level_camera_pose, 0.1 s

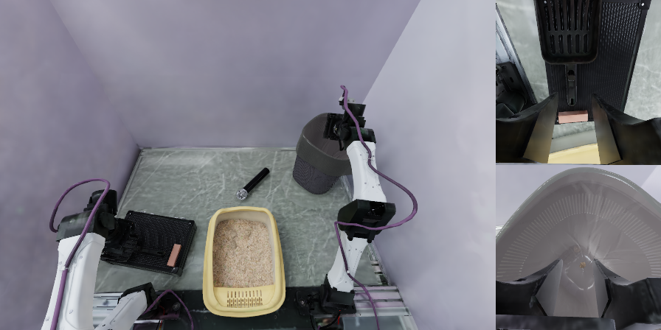R 372 559 639, 10 50 86, 99 0 -11, 43. L -387 672 213, -39 91 15, 15 -10 98, 45. Camera 858, 2 78 63, 100 -3 0
R593640410510550586599500489043 L403668303461591515515490598045

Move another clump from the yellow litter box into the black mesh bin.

R587627406508538592600500491043
